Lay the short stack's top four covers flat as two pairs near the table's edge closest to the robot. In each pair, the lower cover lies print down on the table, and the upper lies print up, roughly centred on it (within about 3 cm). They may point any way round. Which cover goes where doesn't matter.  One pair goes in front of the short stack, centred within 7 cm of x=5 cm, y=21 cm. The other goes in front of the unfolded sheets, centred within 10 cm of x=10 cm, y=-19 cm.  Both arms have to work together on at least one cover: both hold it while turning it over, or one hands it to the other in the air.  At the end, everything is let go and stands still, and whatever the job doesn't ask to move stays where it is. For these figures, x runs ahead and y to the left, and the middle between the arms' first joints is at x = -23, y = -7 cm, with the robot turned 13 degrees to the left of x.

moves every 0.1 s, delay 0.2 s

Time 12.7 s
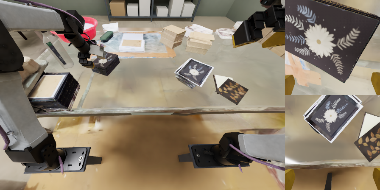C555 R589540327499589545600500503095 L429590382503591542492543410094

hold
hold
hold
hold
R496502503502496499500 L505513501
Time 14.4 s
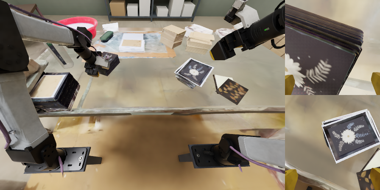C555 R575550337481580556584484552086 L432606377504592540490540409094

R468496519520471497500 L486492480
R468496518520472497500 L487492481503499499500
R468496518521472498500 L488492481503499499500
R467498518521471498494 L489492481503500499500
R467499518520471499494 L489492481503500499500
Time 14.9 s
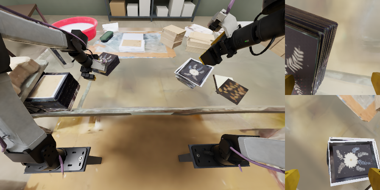C555 R565554343466571561563469571084 L429606369503592539490539408094

R466500519520471499494 L491491486504500499500
R466501518520472499500 L493490492504499499500
R465503517521472500500 L496484498504499498500
R465502516521472500500 L497480500504499498500
R465502516522472501500 L497478500503499498500
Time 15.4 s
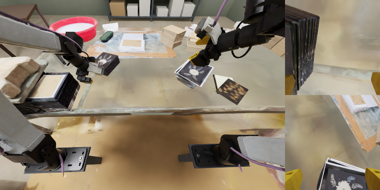C555 R556557349449561561539453579076 L427605364503592539490539409094

R466501516522472502500 L497477500503499499500
R466501514522472502494 L501480516511501500488
R465501513522473503494 L505484530519502502488
R473498507517479503500 L504487528518502501493
R473498507517479503500 L504492523521502502491
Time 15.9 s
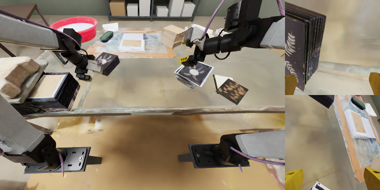C555 R546561356431548554515436576070 L427601367503590544489544411083

R472499508518478504500 L503497518524502502491
R467503510520476505494 L502499516528502502487
R466503512521475506494 L502489520533502502492
R467497511522476506495 L501477525536502501488
R471493510522478506500 L501476522533501500491
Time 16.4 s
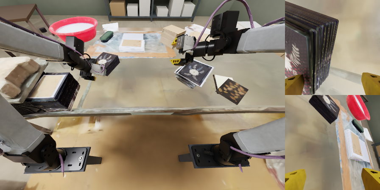C555 R536567361418538544501425566065 L429606371504578562485562423067

R475488508521481506500 L501476519529501500495
R482486504516485505500 L501477515523500499500
R484489503513487505500 L501481513521500499494
R485491502511489505500 L501487509519500498494
R485494502509489505500 L501493505517500498500
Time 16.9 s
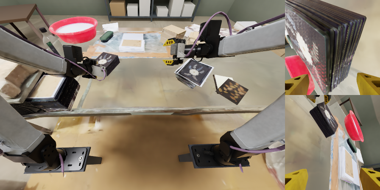C555 R530568365410527534494414551063 L429602376505558582484581444056

R486496501508490504500 L501495503515501498500
R487495502508490504500 L501491504515501497500
R487495502508491504500 L501489505516501497500
R489495501506492503500 L501489503513500497500
R491496500505493502500 L501491502509500497500
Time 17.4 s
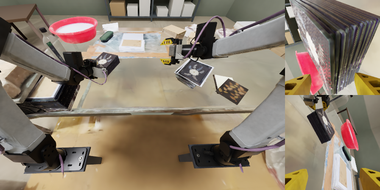C555 R526568367407521529493410544063 L430602377506546589484588456053

R492495499504494502500 L500491500507500498500
R493496499503495502500 L500493500505500498500
R493498498502495502500 L500496499504500498500
R494498498502496502500 L500497498503500498500
R494498498501496501500 L499498498502500498500
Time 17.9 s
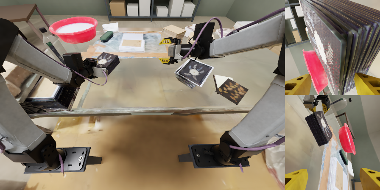C555 R525568367405519526493409540063 L430601378506540591484591461053

R495498498501496501500
R495498498500496501500
R496499498500497501500
R497501498
R499501499
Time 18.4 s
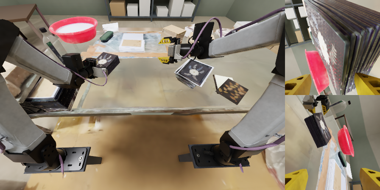C555 R524567367405518524492408538063 L430600378508538592486592463053

hold
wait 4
L499501499497499501500
L499502498494499501500
L498502497487499502505
L498497498483499503505
